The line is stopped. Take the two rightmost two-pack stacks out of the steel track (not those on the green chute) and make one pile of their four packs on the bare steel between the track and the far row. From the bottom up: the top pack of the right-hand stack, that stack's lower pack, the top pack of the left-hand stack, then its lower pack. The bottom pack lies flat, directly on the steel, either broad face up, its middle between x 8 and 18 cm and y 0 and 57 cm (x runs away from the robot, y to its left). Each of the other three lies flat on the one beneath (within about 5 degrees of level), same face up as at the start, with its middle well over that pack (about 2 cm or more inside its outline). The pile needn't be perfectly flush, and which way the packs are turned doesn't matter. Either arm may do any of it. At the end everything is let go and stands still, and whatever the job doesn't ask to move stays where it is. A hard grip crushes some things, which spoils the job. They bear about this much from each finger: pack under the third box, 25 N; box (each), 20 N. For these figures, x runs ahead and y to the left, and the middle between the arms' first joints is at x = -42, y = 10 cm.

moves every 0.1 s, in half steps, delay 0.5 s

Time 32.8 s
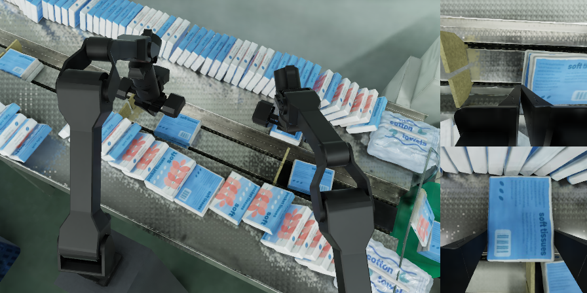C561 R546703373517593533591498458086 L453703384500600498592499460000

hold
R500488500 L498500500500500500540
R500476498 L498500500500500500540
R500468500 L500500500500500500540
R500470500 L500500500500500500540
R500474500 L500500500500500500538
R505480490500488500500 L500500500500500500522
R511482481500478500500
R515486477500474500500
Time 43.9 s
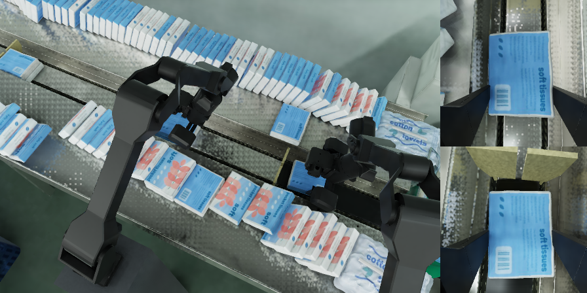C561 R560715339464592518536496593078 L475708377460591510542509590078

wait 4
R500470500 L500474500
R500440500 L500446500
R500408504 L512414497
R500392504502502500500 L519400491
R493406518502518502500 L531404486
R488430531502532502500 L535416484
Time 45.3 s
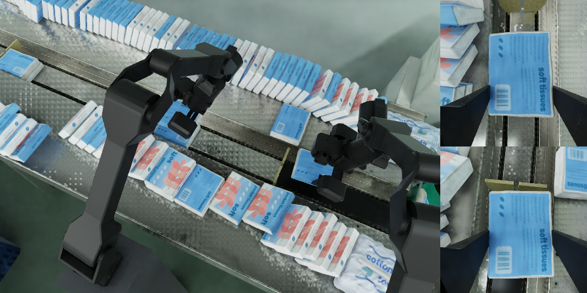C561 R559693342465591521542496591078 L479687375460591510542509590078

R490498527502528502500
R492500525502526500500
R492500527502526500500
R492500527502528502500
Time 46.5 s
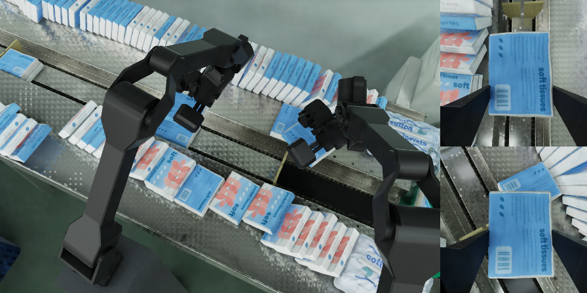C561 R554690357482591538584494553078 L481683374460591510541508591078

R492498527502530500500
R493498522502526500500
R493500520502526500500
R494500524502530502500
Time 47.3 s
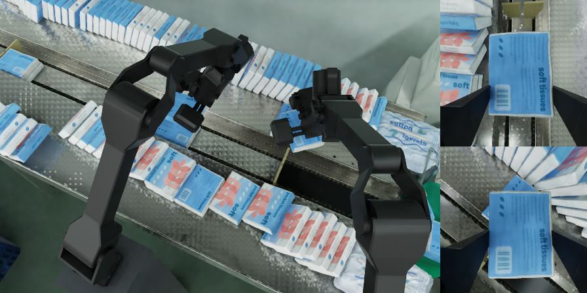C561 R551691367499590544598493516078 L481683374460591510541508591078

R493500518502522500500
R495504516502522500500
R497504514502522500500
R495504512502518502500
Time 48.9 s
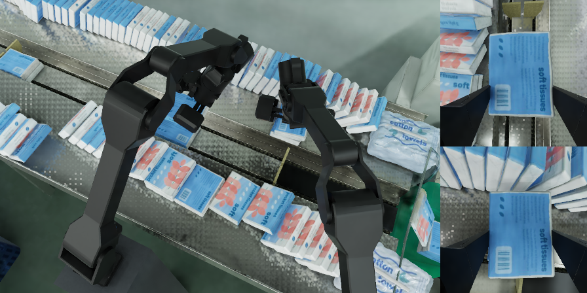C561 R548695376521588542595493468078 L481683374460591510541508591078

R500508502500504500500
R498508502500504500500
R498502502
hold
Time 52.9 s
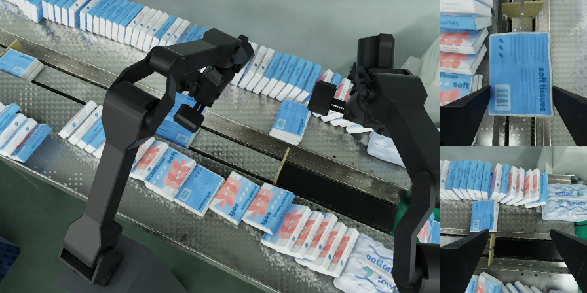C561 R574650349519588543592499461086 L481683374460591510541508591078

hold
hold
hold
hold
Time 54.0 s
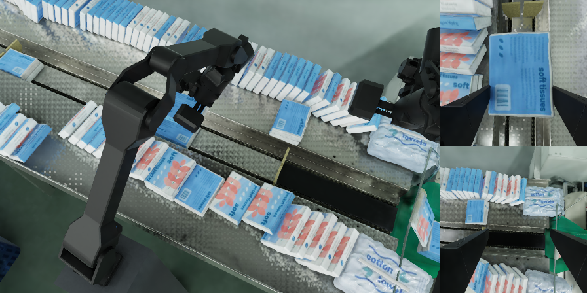C561 R582639340518588543592500462086 L482683374460591510543509590078

L590508502496566496500
L598506500498568498500
L602504496500570498500
L604502490502572498500
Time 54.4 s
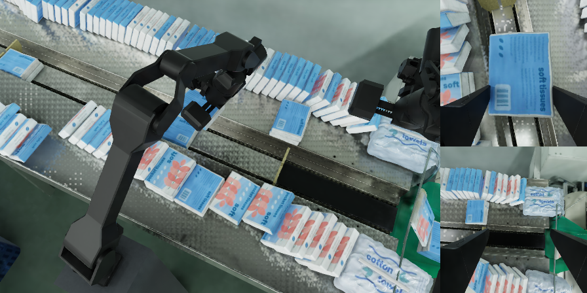C561 R582639340518588543592500462086 L493684375467593518567509573078

L601502488504572500500
L595500484504568502500
L591498480506564502500
L581500479506558502500
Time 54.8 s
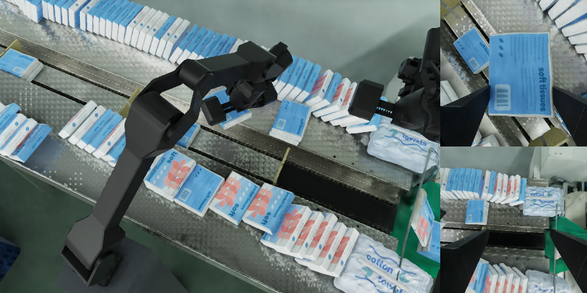C561 R582639340518588543592500462086 L515686374483594529595508529078

L571500480506550502500
L559498482506540502500
L545496485506530500500
L526498492504518500500
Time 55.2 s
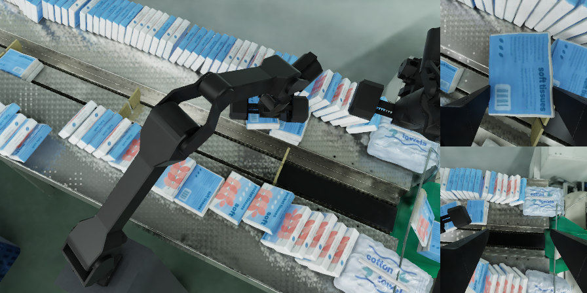C561 R582639340518588543592500462086 L532687371497594535599508487078

L508498498502508500500
hold
hold
hold
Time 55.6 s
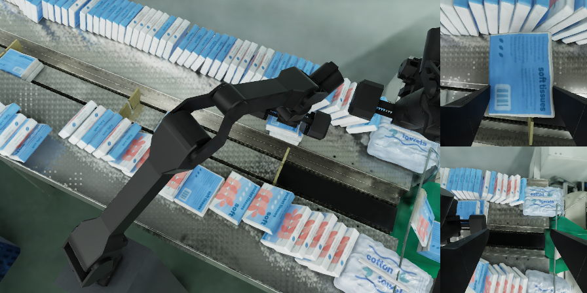C561 R582639340518588543592500462086 L544687367508592538590509458078

hold
hold
hold
hold
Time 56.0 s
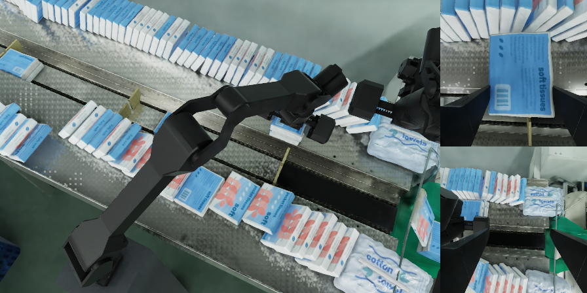C561 R582639340518588543592500462086 L545687367509592538590509456078

L502502502
L504504506
L502504508
L500504508
L502504508
L503504510
L502506508
L502506506
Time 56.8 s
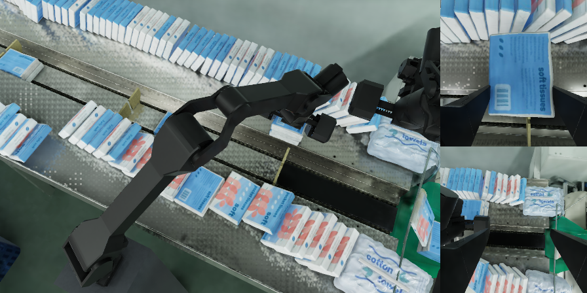C561 R582639340518588543592500462086 L545687367510592538590509456078

L502506506
L500508508
L502508508
L502508506
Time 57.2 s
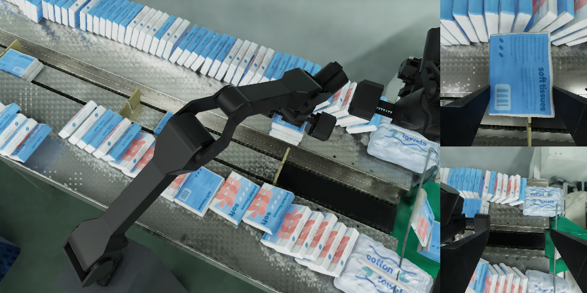C561 R582639340518588543592500462086 L546688369510592538590509457078

L502508504
L500508504
L500510504
L500508504
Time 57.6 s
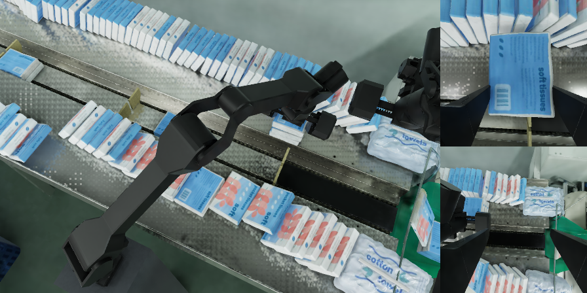C561 R582639340518588543592500462086 L546689370510592538590509457078

L500508502
L500510500
L500512500
L500512500
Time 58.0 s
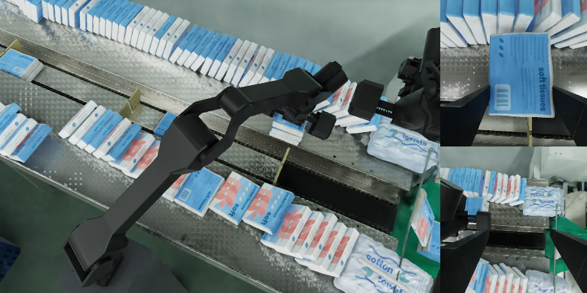C561 R582639340518588543592500462086 L547690371509592538590509456078

L498512500
L500500500
L500500500
hold
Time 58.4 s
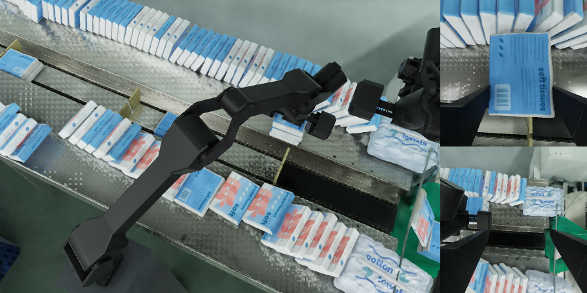C561 R582639340518588543592500462086 L547691372510592538590509456078

hold
hold
L498502500500500496509
L500496498498500494509
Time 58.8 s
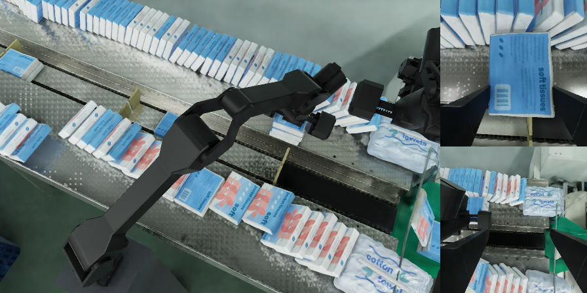C561 R582639340518588543592500462086 L547691372510592538590509456078

L500498498496500494506
L502496500498500492500
hold
hold
L502496502
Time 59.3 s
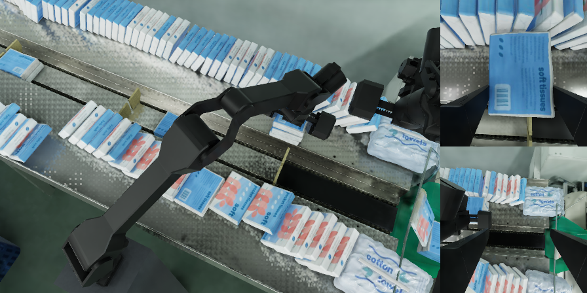C561 R582639340518588543592500462086 L547692372511592538590507456087

L500496502
hold
hold
hold
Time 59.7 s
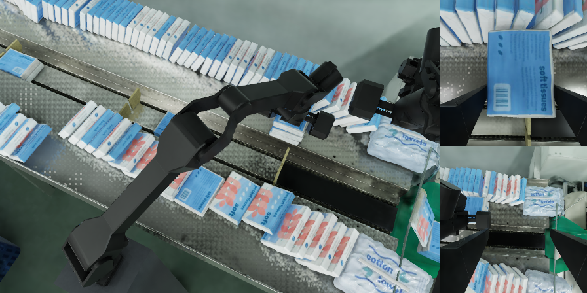C561 R582639340518588543592500462086 L547692371514592536590504456087

hold
L500474500
L496448500
L470430498500484498500
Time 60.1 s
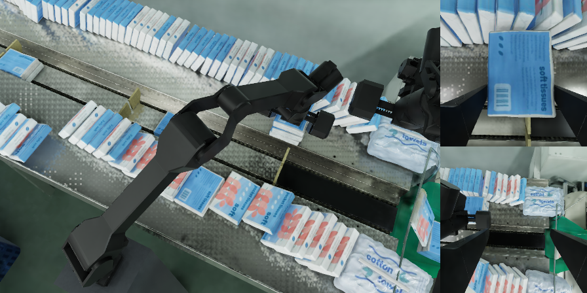C561 R582639340518588543592500462086 L547691372514592536590504456087

L442430498500470498500
L428442497500466500500
L428450497500468502500
L458474497500480500500
L484492499500492500500
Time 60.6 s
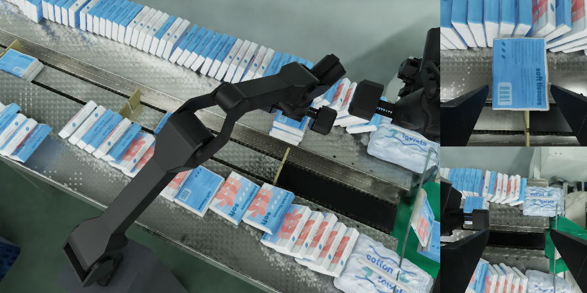C561 R582639340518588543592500462086 L546683371514592537591503458087

hold
hold
hold
hold
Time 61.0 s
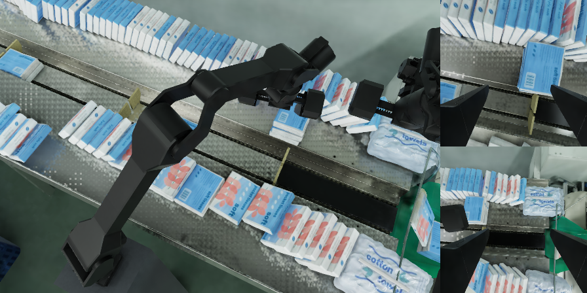C561 R582639340518588543592500462086 L533673371505592539598504480087

L496502502500496500500
L483512509498486500500
L461522516496474498500
L439534524494460498500
L423542525494448498500
L411550526496440498500
L401552522496434500500
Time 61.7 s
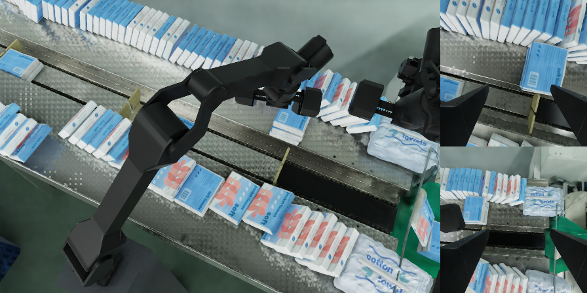C561 R582639340518588543592500462086 L531674372503592539599503485087

L395554519498430500500
L393554513498428500500
L392552507500428500500
L398546502502432502500
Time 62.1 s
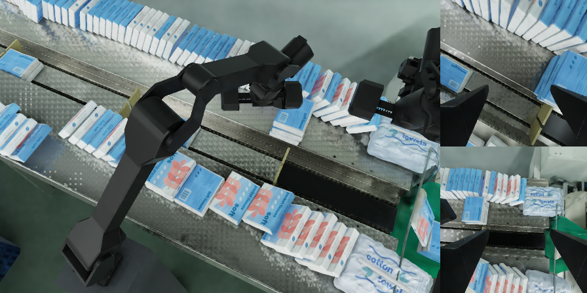C561 R582639340518588543592500462086 L518681377492593535599503516087

L404540496502436504500
L417534493504444504500
L431528490504454502500
L449520493504466502500
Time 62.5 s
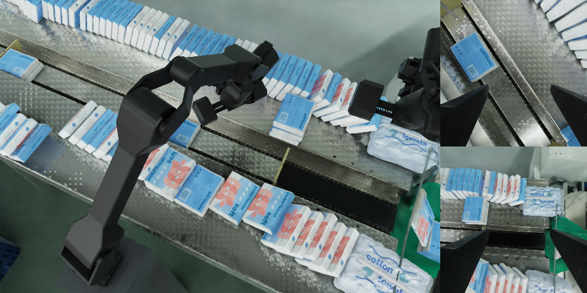C561 R582639340518588543592500462086 L497691380475593526579504561087

L470512496502480502500
L488504499500492502500
hold
hold
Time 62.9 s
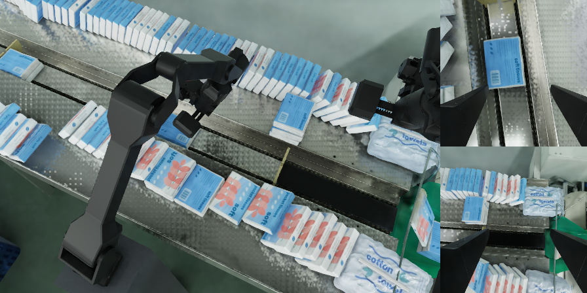C561 R582639340518588543592500462086 L478699379463592516547504588087

hold
hold
hold
hold
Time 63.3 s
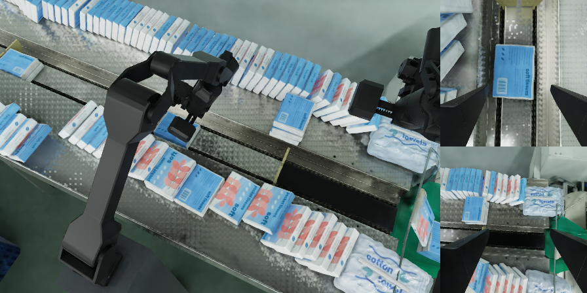C561 R582639340518588543592500462086 L476699379462591514541504591087

hold
L500504498
L498506498
L494510498498500500500
L494510498496502500500
L496506498
L498504498
L496508498
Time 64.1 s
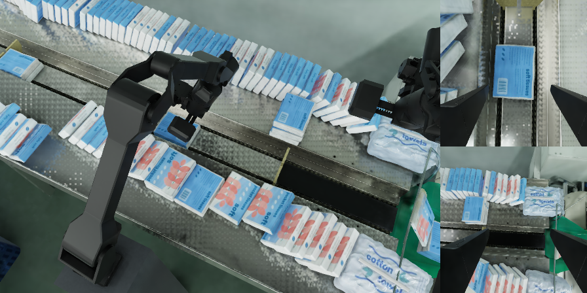C561 R582639340518588543592500462086 L476700379462591514541504591087

L496510498498500502500
L496510500
L498508500
L494508498498500500500
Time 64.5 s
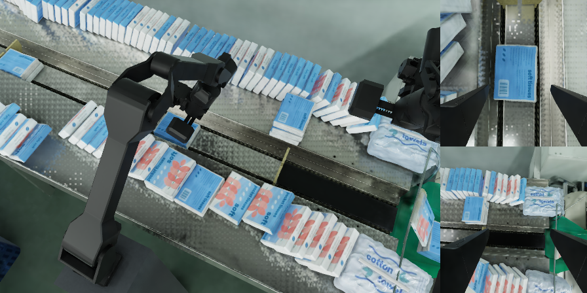C561 R582639340518588543592500462086 L475701378461591513542505590087

L496508496
L496510498
L498510498498500502500
L498510498
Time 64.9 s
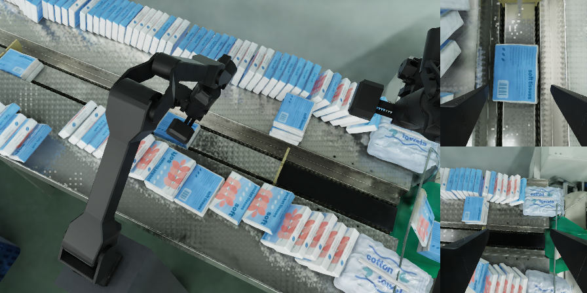C561 R582639340518588543592500462086 L474703378461591512542506590087

L498510498
L498510500
L498510500
L498510498
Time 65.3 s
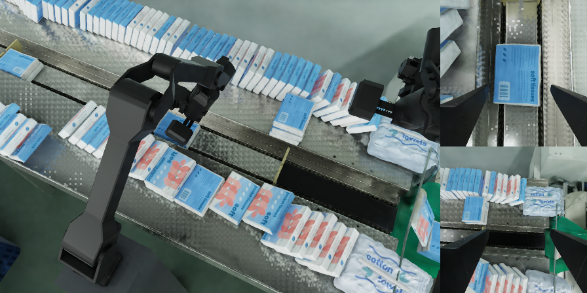C561 R582639340518588543592500462086 L474705378461591512542507590087

L498508498
L498510498498500500500
L498510500
L500510500
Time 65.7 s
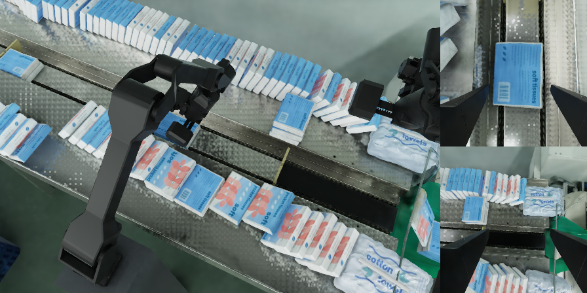C561 R582639340518588543592500462086 L473707378460591511543508590087

L500510498
L500510500
L500506500
L500506498
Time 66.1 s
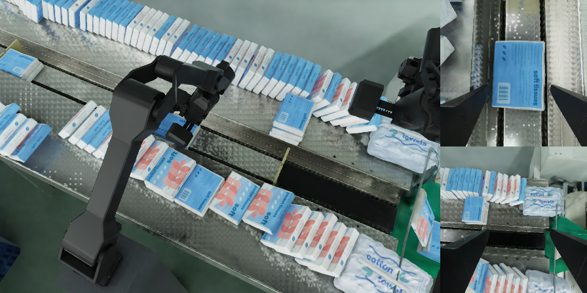C561 R582639340518588543592500462086 L473709378460591511543508590087

L500508500
L500510498
L500512498
L500510500
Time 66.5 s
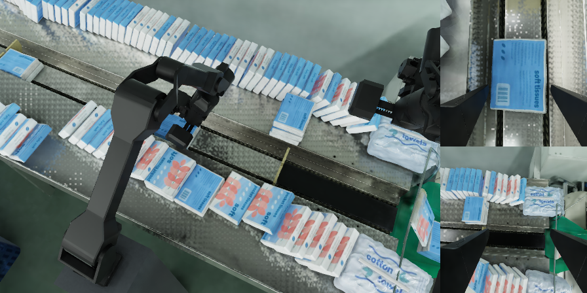C561 R582639340518588543592500462086 L473710378460591511543508590087

L500510500
L500510500
L500510500
L500506502
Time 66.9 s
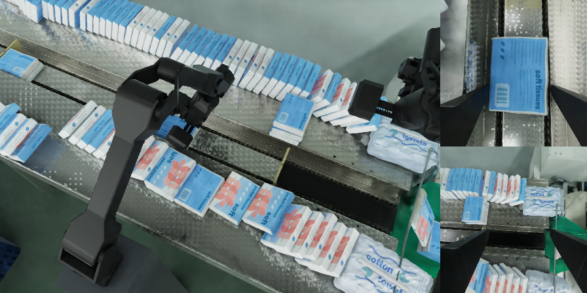C561 R582639340518588543592500462086 L473712378460591511543508590087

hold
hold
hold
hold
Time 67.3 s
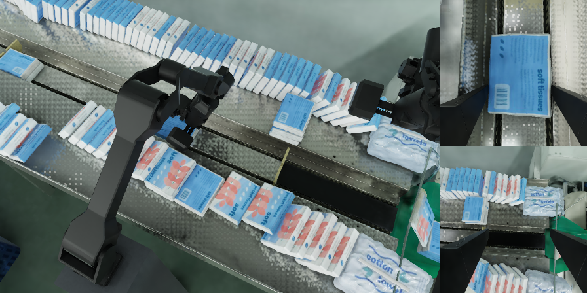C561 R582639340518588543592500462086 L473714378460591511543508590086

L500500498500500500495
L500500498500500500495
L500500500500500500495
L500502500498500500495
L500500500500500500495
L500500500500500500495
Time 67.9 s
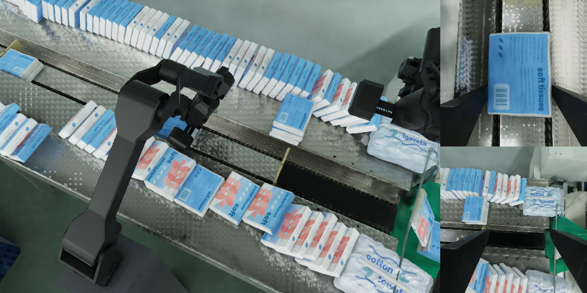C561 R582639340518588543592500462086 L473714378460591511543508590083

hold
hold
L500500500500500500508
hold
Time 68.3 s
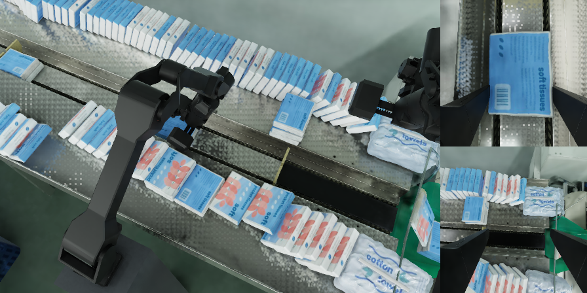C561 R582639340518588543592500462086 L473714378460591510543509590078

hold
hold
hold
hold
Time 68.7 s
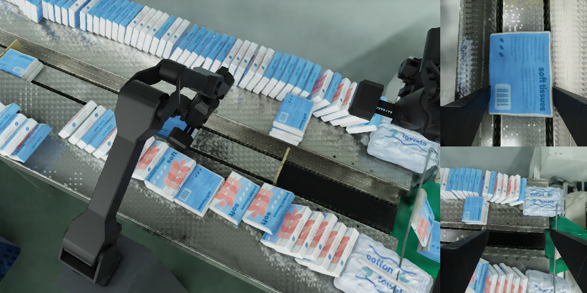C561 R582639340518588543592500462086 L473714378460591510543509590077

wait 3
L500468500
L500436500
L508402498
L514388495
L537386486
L553394475
L558406472
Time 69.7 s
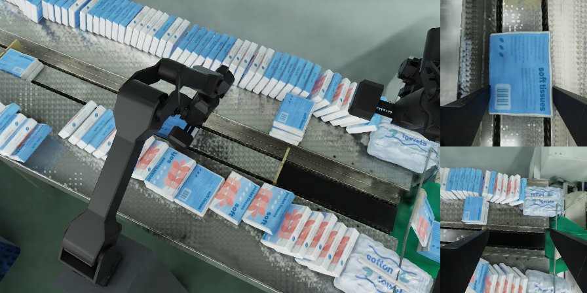C561 R582639340518588543592500462086 L473708378460591510543508590077

L555414475
L529450486
L510482495
hold
